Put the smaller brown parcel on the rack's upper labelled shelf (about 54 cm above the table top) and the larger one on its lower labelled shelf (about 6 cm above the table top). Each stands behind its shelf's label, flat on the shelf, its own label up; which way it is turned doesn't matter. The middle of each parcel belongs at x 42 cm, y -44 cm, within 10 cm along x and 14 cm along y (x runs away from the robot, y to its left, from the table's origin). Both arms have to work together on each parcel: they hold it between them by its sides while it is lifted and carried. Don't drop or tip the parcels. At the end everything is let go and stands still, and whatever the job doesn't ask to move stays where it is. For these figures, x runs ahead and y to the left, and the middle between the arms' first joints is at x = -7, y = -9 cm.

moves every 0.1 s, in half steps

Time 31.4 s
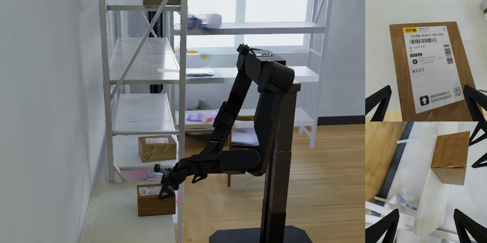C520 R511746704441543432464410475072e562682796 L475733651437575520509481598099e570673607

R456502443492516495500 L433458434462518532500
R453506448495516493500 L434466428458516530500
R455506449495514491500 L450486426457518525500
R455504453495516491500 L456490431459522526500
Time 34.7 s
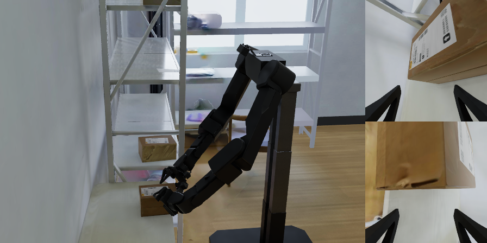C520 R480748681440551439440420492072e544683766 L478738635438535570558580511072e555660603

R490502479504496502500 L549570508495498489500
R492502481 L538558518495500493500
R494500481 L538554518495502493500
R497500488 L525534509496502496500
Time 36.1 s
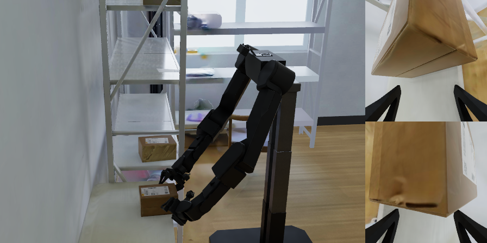C520 R478749677442551437441420489072e542682761 L484751637436544563562578509072e557665607

R485506486 L492490533496494502500
R492508481500498500500 L496490540496496502500
R502506480 L503496527
R504506484 L508496521
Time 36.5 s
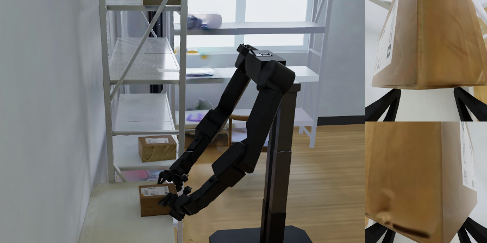C520 R477749673442550436442419489072e540681757 L481750642433546558561578509072e557665607

R506502483 L508498521
R507500477 L507498527
R510492479 L511492525
R514488483 L514486520
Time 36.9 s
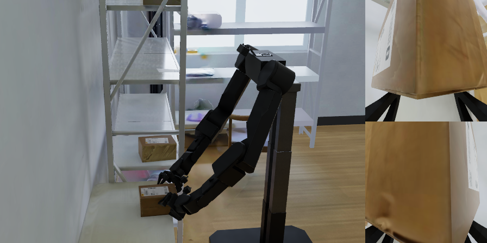C520 R476750673441551437442420489072e540681755 L481750642433547557562578508073e558665606

R519482488 L517480524506506501500
R517470490496496502500 L519474526506506501500
R521462492494496501500 L519468526506506501500
R521458494494496501500 L520462533506506503500
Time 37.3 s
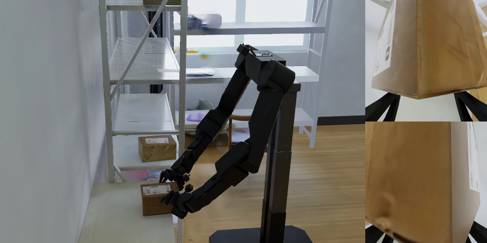C520 R479747672443553437441420487072e541681759 L484747641433548556562578508073e561662601

R528456499492496501500 L526460537506506503500
R536454502492496501500 L536458540508508501500
R542456503490496501500 L539458543508508501500
R540454501490496501500 L537460542506508501500
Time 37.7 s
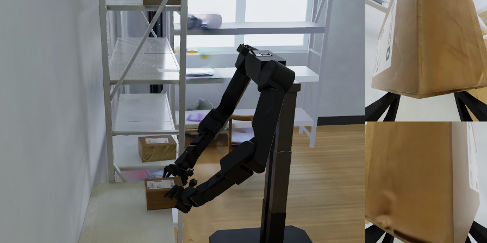C520 R484742675443551436442420487072e544682767 L489742644433548557562578508073e564659596

R527466497492498499500e505498529 L524470535506508503500
R515476492492498499500e496496514 L513480528506506503500
R509486491 L508488521506504501500
R503484492 L506486521506504501500
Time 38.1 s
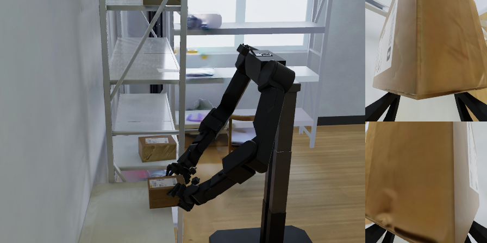C520 R486741676443551436441420488072e544683770 L491741645434548558563578507073e566658594

R503482492 L504484521506504503500
R501482492 L502484520506504503500
R501486492 L502488518
R503488490 L502492514
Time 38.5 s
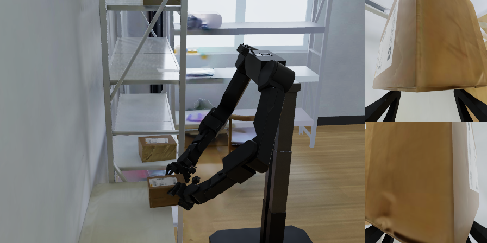C520 R486740676443551435441420489072e544682771 L491740646434547559562578507073e566658594

R503490488 L501494512
R503492490 L501496512
R503492490 L501496512
R503492490 L501498512
R503492490 L501496510
R503494490 L501498510
R503494488 L501498510
R503494490 L501498510
R503494490 L501498510
R503494490 L501498510
R503494490 L501498510
R519484494 L514488520
R534474500496496502500 L529478531
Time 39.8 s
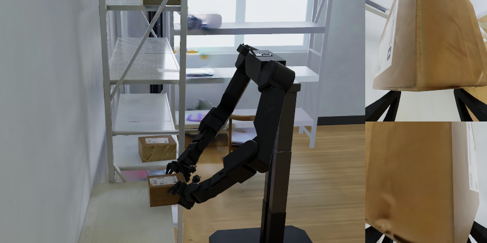C520 R487738677443550435442419489072e545682773 L492738647433546559561579508073e567657593

R553464508494494499500 L546468541504506500500
R567464514494494497500 L557468547504508498500
R580456521490494499500 L572462556504510498500
R591450528490494499500 L580454561504512500500
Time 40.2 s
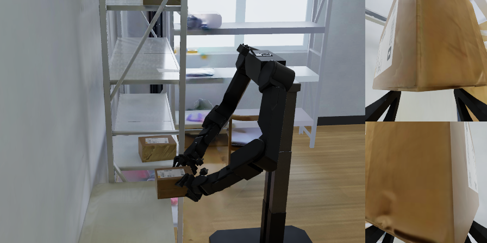C520 R495732682444549434442419489072e549682782 L500732652434546559561579507073e572654588

R602442538488492497500 L592446573506512499500
R604434542488492497500 L596440577506512499500
R601430548488492499500 L593432583508516499500
R599426547488492499500 L591430585508516499500
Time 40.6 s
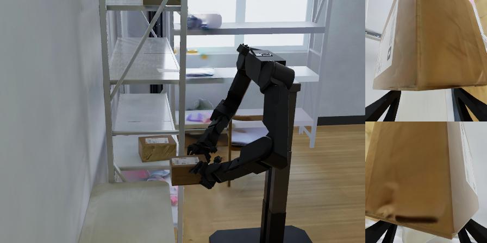C520 R514720695446546429442419491072e560679801 L518720664438546564562579504073e578649583

R593422553490494499500 L585424588508516501500
R589416552488494499500 L582418590510516499500e521498494
R580410555488494499500 L576412593510514499500e514504498
R574406557488494499500 L570408594510514501500
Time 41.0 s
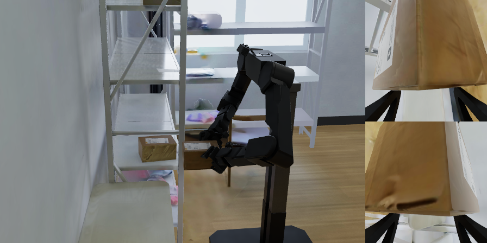C520 R528708706448544427441419493072e567671816 L530709676442546567563578501073e582648581

R562398561488492499500 L557400599512514501500
R555398563490492499500 L555398601512514499500
R541394569492492501500 L544396608512512501500
R534394570490492501500 L534390610512510503500
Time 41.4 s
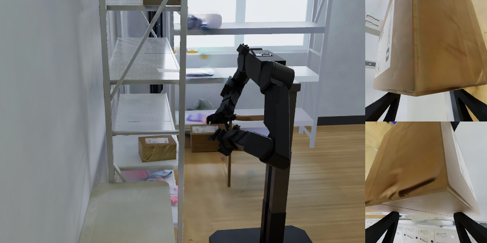C520 R539689723452542422440420494072e572650834 L539691693444546569563578499073e578652585

R522396569492492503500 L526390610512510503500
R519402567492490501500 L524394607512510503500
R513404560492490503500 L517398601512508503500e432562585
R510408557494490503500 L515402598512508503500e428560599
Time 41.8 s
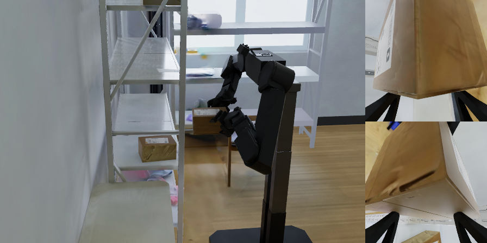C520 R541673738456539419440420494072e572620845 L541674708443546569563577501073e567662598

R508410553494490503500 L512406594511508505500
R508412553494490503500 L508410591511510505500
R507412549494490501500 L506416589508510503500
R509416547496492502500 L502424585506510503500
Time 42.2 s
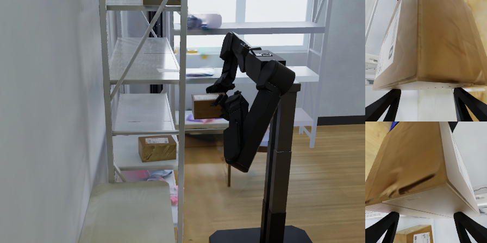C520 R540658752459536416440420495072e570588845 L543658723444543571563577504073e552669619

R509414547498494502500 L494424586506510505500
R511414546496494500500 L491428583502510502500
R511412546498498502500 L483428583502510504500
R509412543498500504500 L477432580500512504500
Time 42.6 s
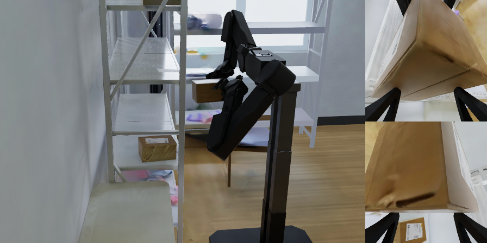C520 R540643765458535416439421497072e569558834 L545640736450538578563578502073e536665640

R511414542500504502500 L467440577496512502500
R512414538500508504500e523392418 L461442574496510502500
R514410536500512504500e534398413 L458442572496512502500
R515410532500514502500 L460440570494516499500e430384534
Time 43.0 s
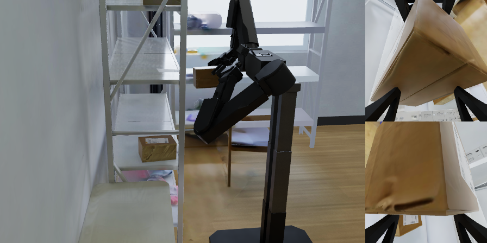C520 R542628777450534421438421505073e574538818 L545625748463535586563578495073e523651653

R509402525501514506500 L452432565494514501500e431364522
R508400521503514506500 L451428563491514505500
R488414503506502505500 L447440544490494499500
R463428486508488505500 L441452528488474499500e471396527
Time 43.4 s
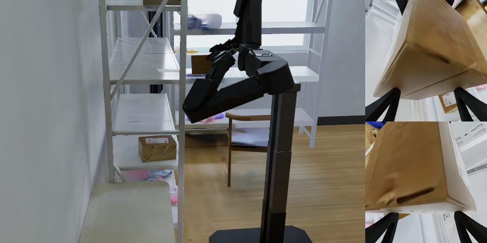C520 R540611784440534428441420511074e582523799 L538610755466537586562578491074e514630657

R440458479508470503500e486478448 L443472520490468499500e478404518
R428480476508464501500e466496482 L437490519487464505500
R408488492508466503500 L420504533492466499500
R395492504506466503500 L406506546494468497500e493442523
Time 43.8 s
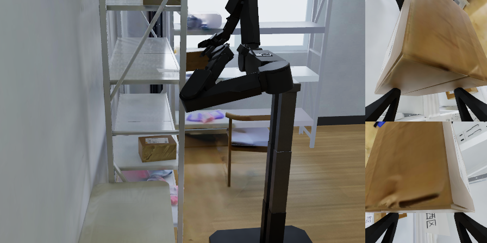C520 R525607785452539421440420498074e576522795 L528607757448539576563578503074e511619660

R386494515506468503500 L395506559496472498500e492426521
R385492521506472505500e444532536 L388504564494476503500
R395496520506476505500e455536543 L389516560496478500500
R403496521503478508500 L393518560498482500500
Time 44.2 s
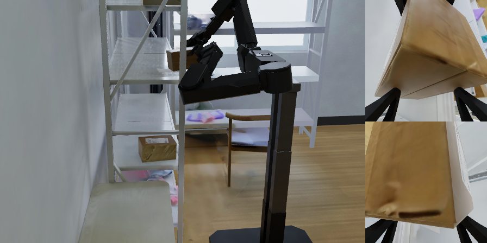C520 R504608794461541417440421490074e564528802 L512607766440538570561578511074e510611662

R441494501503484506500e464520514 L425514540496488500500e498448518
R448500496502486504500 L432520533496488500500e498448514
R472494483500486504500e487512511 L450510518496492504500e499448508
R457506487502486504500 L435526523496490500500
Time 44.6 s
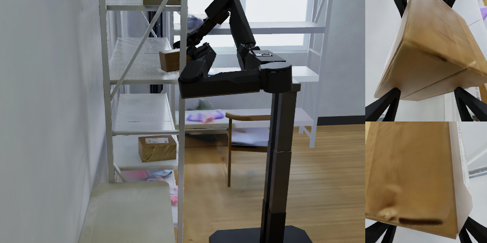C520 R496610798462542418441421486074e558533805 L505609771438537569562578514074e510605664

R461514488500486504500 L437532521496492502500
R455520487500484504500 L433540519496488502500
R470518482500486502500e481526522 L448538514496490502500
R480520482500490500500e491522523 L456540513496492498500
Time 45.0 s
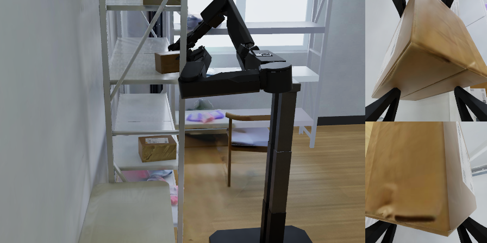C520 R489614801464543417443420484074e553538809 L499613773436536568560579514074e510605665

R489512489496490502500 L470528499498494496500
R492508499498490500500 L476518485496492496500e499490490
R489504511502492500500 L478514477496492498500e500486482
R485504524 L479512469494494501500
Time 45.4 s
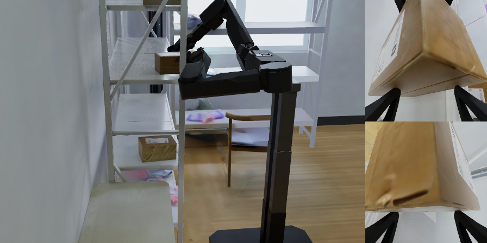C520 R488615801467539414443419484073e552541812 L498616773436537568561577515074e510606664

R483502522e502514518 L480504478496494502500
R484502518506500503500e506510515 L480500484496494502500
R483492512504502504500 L471500487496492502500
R483494512506502505500 L471500487498492502500
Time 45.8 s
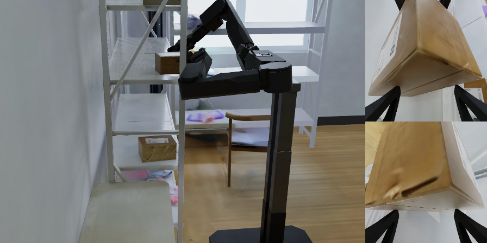C520 R489617802470539413442420484073e552543814 L500616772437537569561578514074e510605664

R483494510506500505500 L471500487496492502500
R483494512506502505500 L469502486496492502500
R489496511506502503500 L471500489498492502500
R495500506 L479500490
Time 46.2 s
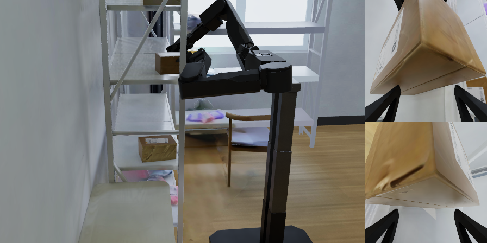C520 R487616803468540414443419483073e552543814 L499616771436537568561578514074e510605663

R498500504 L487500494
L490500497
L494500499
hold
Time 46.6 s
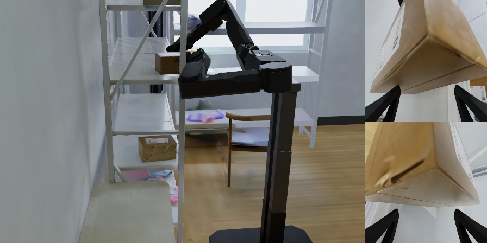C520 R487616803468540414443419483073e552543814 L497616771435537567560578514074e510604663

hold
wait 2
R509500507 L524500503498506502500
R521500512 L550500506493510505500
R536498520500504502460 L580498505491516507500
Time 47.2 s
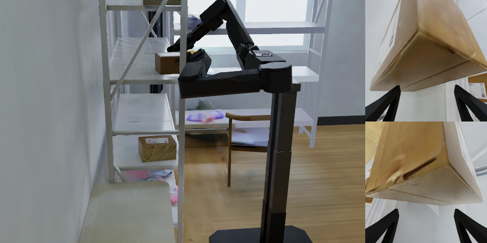C520 R488616806468542415443420481066e554543815 L499617770435539565559580512074e510604663

R546494521498508502460e563496531 L608494508491522509500
R564496519494512499460e581492535 L606494492495520508500
R575496516490518501473 L601494481499518506500
R584500505494520497488 L572496466504510500500
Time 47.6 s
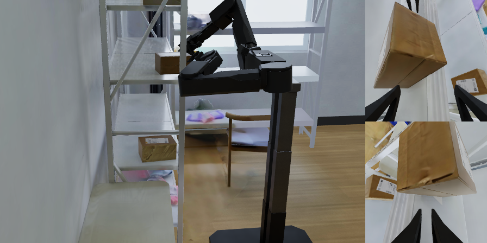C520 R500615812458542419442419488011e567540819 L515616767439539569557582504074e510602662

R587498492494522497500 L549496457506504497500
R579494463496518498500e576466482 L521498454509496493500e500498466
R571494442496514500500e569466476 L515500459511494491500e499498470
R554496417494506499500 L521502474505496494500
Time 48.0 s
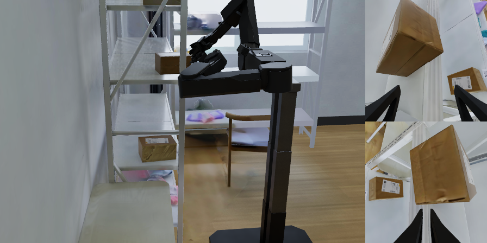C520 R511615809448541425442418495010e579536817 L517615759437538568559580511074e510602658

R544504410494504495500 L526496485504496496500
R523500404 L527494497
R509496402494496499500 L530498505502502498500e502468520
R477494417496494502500 L524498505e502458516
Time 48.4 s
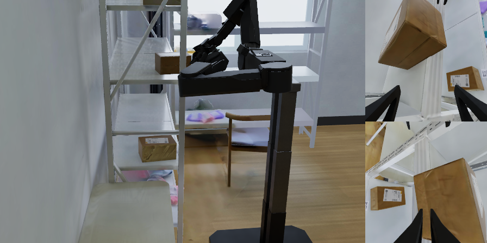C520 R514616793447542426441419497010e581532813 L517615756433537564560578518074e510600658

R453494432 L525498507496506504500
R439498451 L523502507500506498500
R432498462e459514507 L521504506500508498500
R426498474e456518511 L521504506500506498500e505466511
